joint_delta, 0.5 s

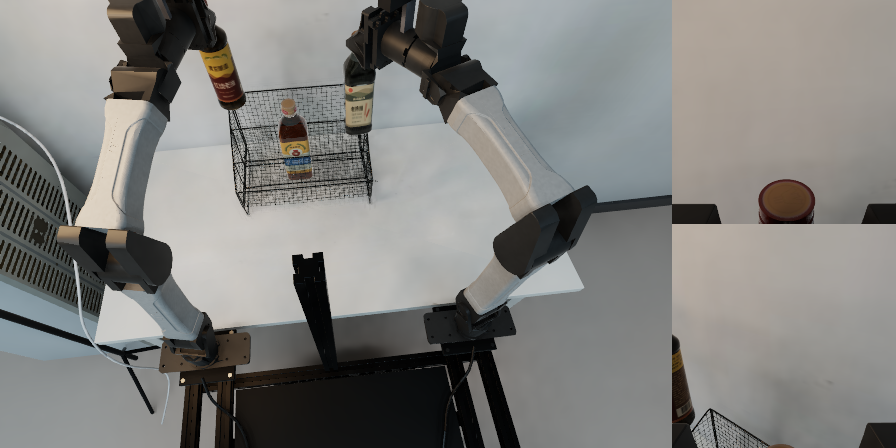R joints 20 92 101 -13 -15 -1, 450 -89 459, 82 57 -5, 57 -82 0, 32. L joints -11 99 115 -16 2 0, 515 192 487, 97 -23 0, -23 -97 1, 26. Camera -178 1 893, 49 -3 -87, -10 -100 -2

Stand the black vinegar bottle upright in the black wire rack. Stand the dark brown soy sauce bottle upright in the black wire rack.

R516537530494530504468 L481545505540466500474
